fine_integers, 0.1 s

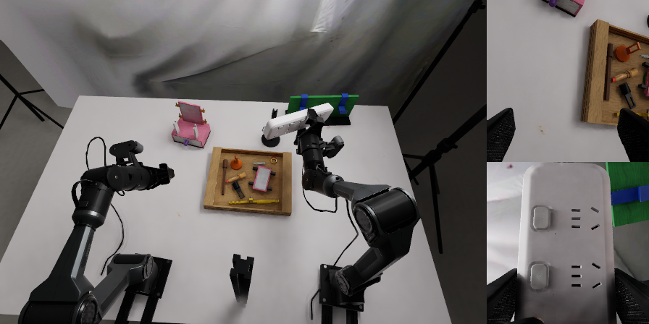R 454 -183 238, 100 3 -5, -6 21 -98, 71. L 235 259 230, 51 -22 -83, 8 -95 30, 84. Camera -119 -6 930, 51 2 -86, 5 -100 0
45411,-18259,23766,-11044,13242,-10124,7081,23505,25881,23036,27582,2341,7469,8368

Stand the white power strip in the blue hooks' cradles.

48372,-21100,23216,-10765,13714,-10936,2972,24770,28895,23024,28647,1940,9056,8378
